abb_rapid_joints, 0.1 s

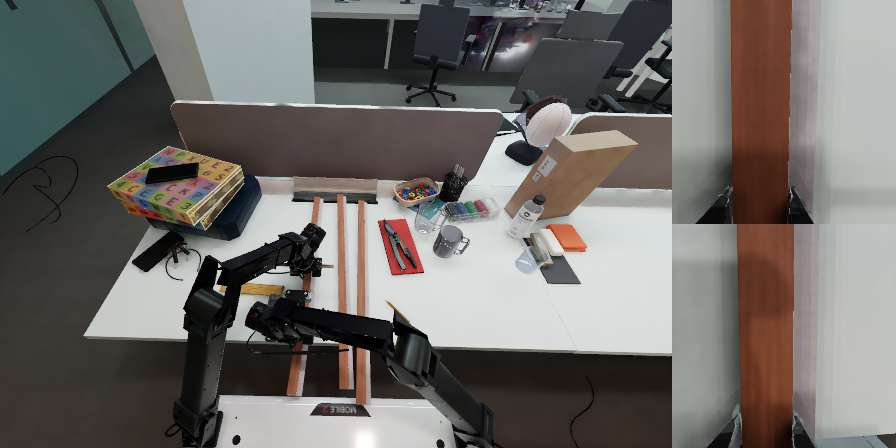R joints 69 133 109 -62 21 71, 221 106 31, 33 -6 -94, -5 -100 5, 24. L joints -29 121 88 -40 -8 -25, 417 101 23, 29 -2 -96, -2 -100 1, 24. Camera -59 14 813, 66 0 -76, 2 -100 2
T_ROB_R: MoveAbsJ [68.8,132.8,108.7,-61.7,20.9,70.8], vmax, fine, tool0;
T_ROB_R: g_MoveTo 24.0;
T_ROB_L: MoveAbsJ [-28.8,120.7,88.4,-40.1,-8.1,-25.5], vmax, fine, tool0;
T_ROB_L: g_MoveTo 24.2;

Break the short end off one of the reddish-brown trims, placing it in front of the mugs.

T_ROB_R: MoveAbsJ [70.2,131.2,109.7,-63.5,19.1,71.3], vmax, fine, tool0;
T_ROB_R: g_MoveTo 9.6;
T_ROB_L: MoveAbsJ [-28.7,121.4,88.3,-39.5,-9.2,-25.2], vmax, fine, tool0;
T_ROB_L: g_MoveTo 9.8;
